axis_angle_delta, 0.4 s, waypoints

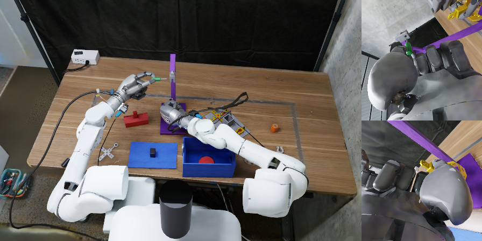R 588 100 151, 93 4 -37, 3 -100 -3, 17, tips 13 -146 236, 16 -175 240, 17 -136 140, 37 -141 133, 51 -143 120. L 569 172 325, 14 -98 16, 94 8 -33, 13, tips -33 151 235, -32 172 236, -8 145 143, 13 145 141, 30 153 122. Camera -339 -14 1292, 59 5 -81, 9 -100 1

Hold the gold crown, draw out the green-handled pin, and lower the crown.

right position: 0.2 -0.4 -3.8; rotation: -0.72 0.53 -0.45 1.1; gripper: 0.0; thumb: 0.0 0.0 0.0
left position: 0.0 0.0 0.0; rotation: 0.12 -0.17 0.98 0.1; gripper: 0.0; index: 0.0 0.0 0.0; ring: 0.0 0.0 0.0
